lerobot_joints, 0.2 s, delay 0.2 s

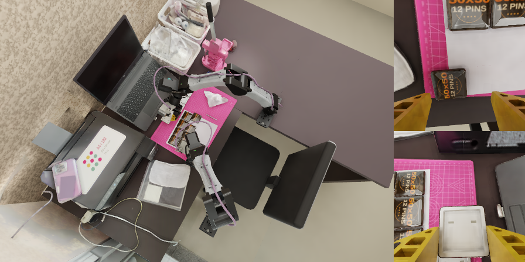R joints 24 138 110 -36 -39 -57, 461 6 60, 6 71 -70, 100 -2 6, 48. L joints -41 93 56 -44 0 -43, 228 110 55, 11 -10 -99, 4 -99 10, 66. Camera 145 247 1147, 13 -22 -97, -87 -49 0
{"right_j1.pos": 23.7, "right_j2.pos": 137.8, "right_j3.pos": 109.6, "right_j4.pos": -35.6, "right_j5.pos": -39.1, "right_j6.pos": -57.2, "right_grip.pos": 51, "left_j1.pos": -40.6, "left_j2.pos": 93.4, "left_j3.pos": 56.4, "left_j4.pos": -44.3, "left_j5.pos": 0.2, "left_j6.pos": -43.3, "left_grip.pos": 70}

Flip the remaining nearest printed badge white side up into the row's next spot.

{"right_j1.pos": 24.0, "right_j2.pos": 140.6, "right_j3.pos": 110.6, "right_j4.pos": -36.5, "right_j5.pos": -39.7, "right_j6.pos": -57.3, "right_grip.pos": 40, "left_j1.pos": -40.8, "left_j2.pos": 94.8, "left_j3.pos": 57.4, "left_j4.pos": -46.6, "left_j5.pos": 0.2, "left_j6.pos": -44.1, "left_grip.pos": 70}
